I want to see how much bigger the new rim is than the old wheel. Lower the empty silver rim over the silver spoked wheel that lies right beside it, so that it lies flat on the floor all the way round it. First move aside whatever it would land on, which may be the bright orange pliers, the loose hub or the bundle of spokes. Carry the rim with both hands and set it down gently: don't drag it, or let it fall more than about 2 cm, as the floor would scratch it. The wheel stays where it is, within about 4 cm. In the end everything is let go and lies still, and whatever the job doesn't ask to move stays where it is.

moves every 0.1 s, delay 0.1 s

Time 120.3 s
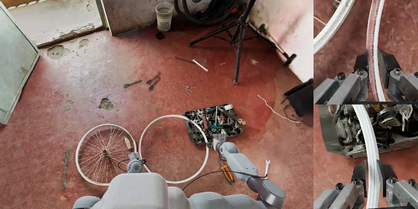C563 R592854347482591537598517506016e619729250 L468861315506595530589481542013e408779222

R469483501501500501490 L470474501501500501490e472490499
R463493497500500502490e500497505 L461484499501500503490
R478494499e501495506 L478489500
R479494501500499501490 L479491500
R473496499 L473491498500500501490
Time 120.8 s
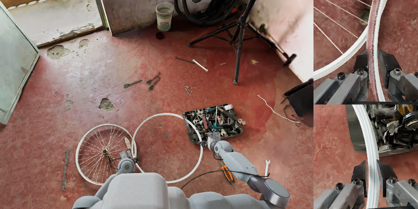C563 R579847347480591537598519506016e620725250 L456850315504595530589483542013e398775220

R462496498500500502490 L462489498e468483499
R476496499 L476492500e475488504
R477497500 L476493500500500501490
R472497500500501501490 L472493499
R461496498e496506510 L461492499500499502490
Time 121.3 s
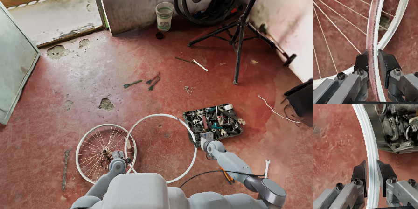C563 R566847345479591536598521506016e619729251 L442847313503596529590485541013e387768219

R477496500e499499509 L477495500
R477496501 L478497499e477482502
R471497500 L471498497e469474501
R460496498 L460497498
R462496498 L462498497
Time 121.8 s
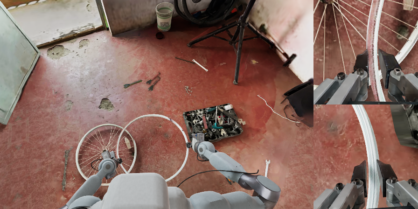C563 R551847344478591536598521505016e617733255 L427846312502596528590486542013e374758218

R462497498 L462499497
R462497498 L461500497
R462497498e489513513 L461500497e477468499
R461497498e488512515 L461499496e477466500
R461497498 L461500496
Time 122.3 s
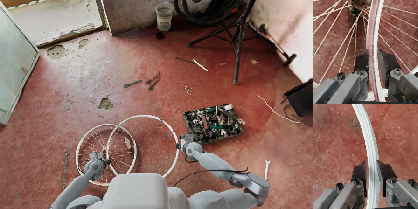C563 R533846343478591536598521505016e611741260 L409845311502596529590485542013e363744216

R461498498 L461501496
R461498497 L461501496
R462498497 L461501496
R462499497 L461502496
R461500497 L461503496e488472506
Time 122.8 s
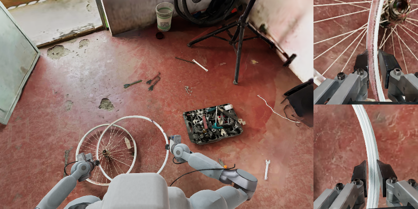C563 R514847341478591536598521505016e602751265 L390845309502596529590485542013e355729216

R461502497 L461504496e489473507
R461503498 L461506496
R462504498 L462507495
R462505497 L462507495
R462506497 L462508495
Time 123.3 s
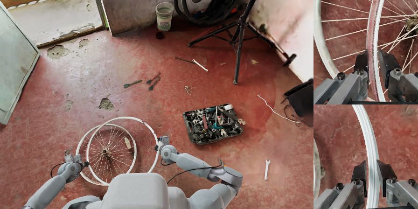C563 R496849339478591536598521505016e590760270 L372848308502596529590486542013e351718218

R462508497 L462510495
R463508498 L462510495
R463508498 L462510495e497495507
R465507498 L464510496e497497508
R470506498 L469509497
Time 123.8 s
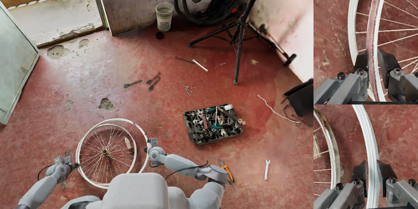C563 R478854338478591536598521505016e576768273 L354852306502596529590486542013e350716220

R477505499 L476507497
R481503500 L481505498
R484503501 L484504499
R487502501 L486504499
R489501501 L489503499e498498506
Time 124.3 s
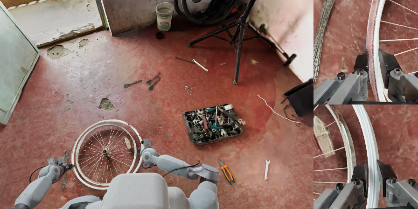C563 R467856337478591536597522505016e567771275 L344855305502596528590486542013e350717222

R491501502 L491503499e498496507
R493500502 L492502501
R494499502 L494501501
R494499502 L494501500
R494500502 L494502500
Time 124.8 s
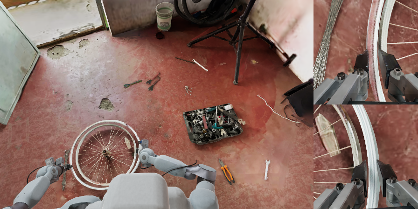C563 R464857336478591536597522505016e564772275 L340856305502596528590486542013e350716224

R495500502 L495502500
R496499502 L496501500e498497505
R498499502 L497500501e498496505
R499498503e501497505 L498500501
R499498503e501497505
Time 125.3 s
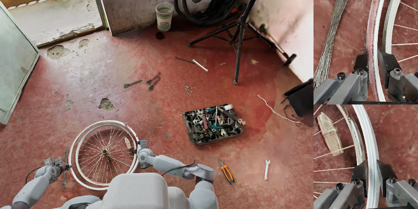C563 R462858336478591536597522505016e562773275 L338857304502596528590486542013e349716225

R500498503
R500499502
R500499502
R500499502
R500498502
R500500502 L500502501
R500502502 L500504501
R500504502 L500505500
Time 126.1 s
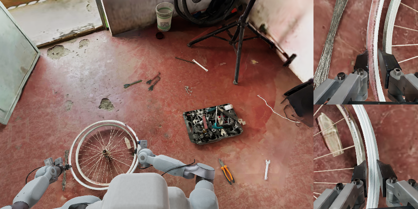C563 R462858336478591536597522505016e562772277 L338857305502596529590486542013e350717225

R500504501 L500505500501500500490
R499502501 L499503500
R500502501501500500490 L500503499
R500503501 L500504500e500500503
R500505500 L500506499e500501503
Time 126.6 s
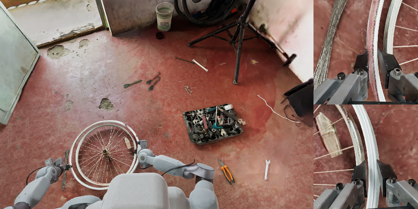C563 R462860337478590537597522506016e562772277 L338859305502595530589485542013e350719224

R500505500 L500505499
R499502501e501498504 L499503500
R500502501e501497505 L500503499
R500503501 L500504499
R500505501 L500505499
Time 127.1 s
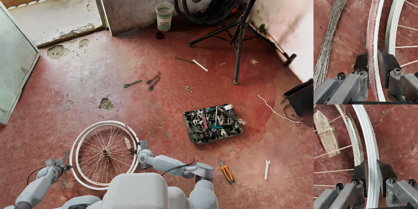C563 R462862337478590537597522506016e562772277 L338861305501595530590485542013e350720225

R500504501 L500505500
R500504501 L500505500
R500504501 L500505500
R500505500 L500505499
R499504501 L499504499e499500503
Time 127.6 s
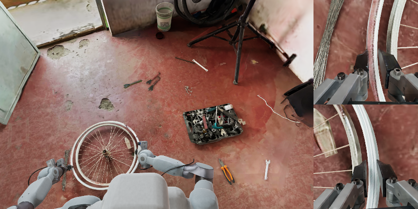C563 R462864337478590537597522506016e561772277 L338864305502595530590485542013e351723225

R499504500 L499505499e499500504
R499504501 L499505499
R500505501 L500505499
R500504500 L500504499
R500504500e501498504 L500504500
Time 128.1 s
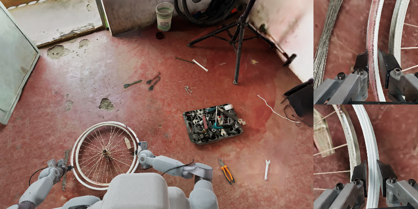C563 R462867337478590537597522506016e560772277 L338866305502595530589485542013e352725226

R500504501e500497505 L500505500
R500505502 L500505499
R500504501 L500504499
R500504501 L500504500
R500504501 L500505500
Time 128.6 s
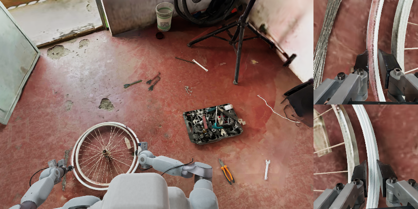C563 R462869337478590537597522506016e560772278 L338869305501595530590485542013e353727226

R500505501 L500505500
R500504500 L500505499
R500504500 L500505499e499500504
R499505501 L499505499e499500504
R499505501 L499504499
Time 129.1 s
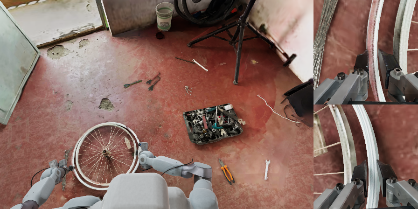C563 R462871337478590537597522506016e559772278 L338871305502595530589485542013e353729226

R499504501 L499504500
R500504500 L500505499
R500505500 L500506499
R501505499 L501505498
R501505499e500498504 L501504498
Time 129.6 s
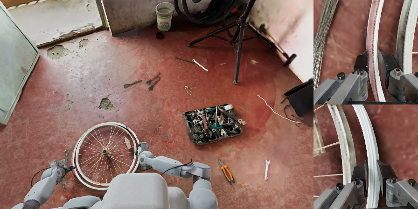C563 R462873337478590537597522506016e558773278 L338873305501595530590485542013e354731227

R501505499e500498505 L501505498
R501505500 L501505498
R501505500 L501505498
R501504500 L501504498
R501503500 L501503498
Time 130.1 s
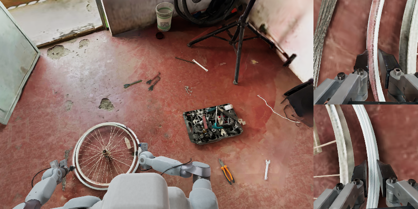C563 R462875337477590537597522506016e558772279 L338875305501595530590485542013e355733227

R500500500 L500500500
hold
hold
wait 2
R500500500500500500514 L500500499500500500514
R500500500500500500512 L500500499500500500513
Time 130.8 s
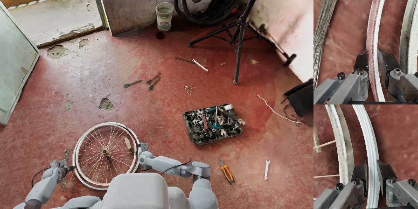C563 R462875337478590537597522506016e557772279 L338875306501595530590485542014e355733228

R500500500500500500510 L500500500500500500512
hold
hold
hold
hold
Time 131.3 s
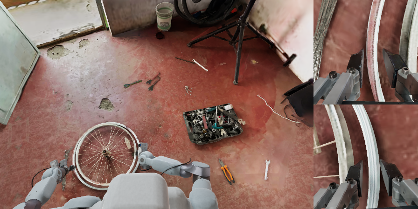C563 R462875337478590537597522506026e558772279 L338875306501595530590485542026e354732228

hold
R502489500 L499489498
R503477500 L498477497
R503465501 L496466498
R502460500 L498462497
R504456497501499501512 L497459491500501500512
R506453493501499501512 L496458486500501500512
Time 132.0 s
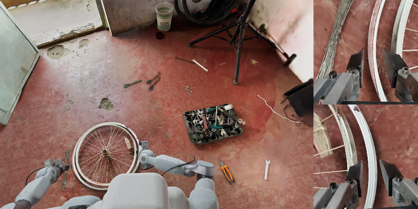C563 R465862337479590537598521505028e564770280 L335860305501595531589485543027e350716229

R507452489500499501522 L497458481499502500522
R507450488500499501516 L497459478498502500516
R506458491500499501518 L498468477498502500519
R504466492501499502511 L498476477497501500512
R502482496501500501507 L501489484498500499507
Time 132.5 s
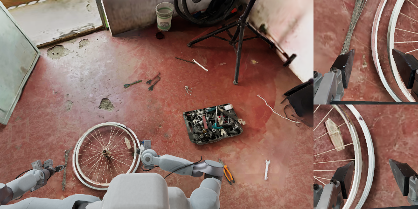C563 R469841332478590537598521506055e573766280 L331839299501595531589485542054e348684246

R500493498 L501496495
L502501498
hold
hold
hold
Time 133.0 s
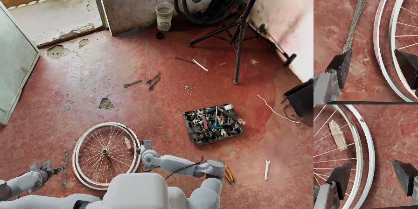C563 R470838331478590537597522506060e574765280 L331838296501595530589485542058e349680249

hold
hold
hold
hold
hold
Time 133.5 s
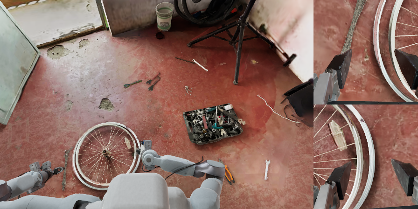C563 R470838331478590537597522506060e574765280 L331838296501595530589485542058e349680249

hold
hold
hold
hold
hold
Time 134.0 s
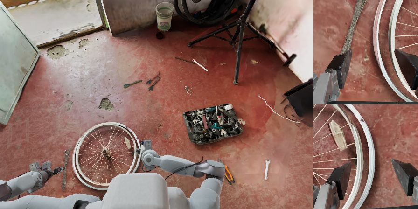C563 R470838331478590537597522506060e574765280 L331838296501595530589485542058e349680249

done
